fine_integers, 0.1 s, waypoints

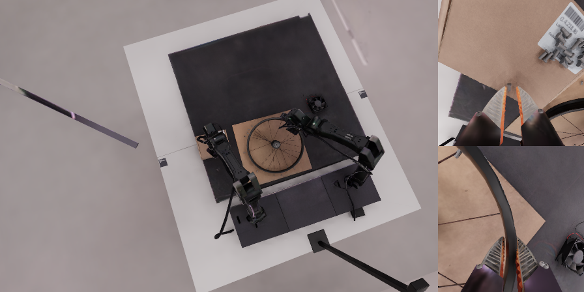R 412 -66 105, 40 1 -92, 60 -75 26, 14. L 396 361 112, 2 0 -100, 46 -89 0, 13. Camera 196 416 1303, 18 -6 -98, -33 -94 0
41194,-6636,10538,27587,10351,5800,1379,39582,36136,11170,30500,7489,257,1345

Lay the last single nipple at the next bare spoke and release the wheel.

41294,-6390,10627,27640,10371,5788,938,39396,36253,9746,30537,7521,-318,1256
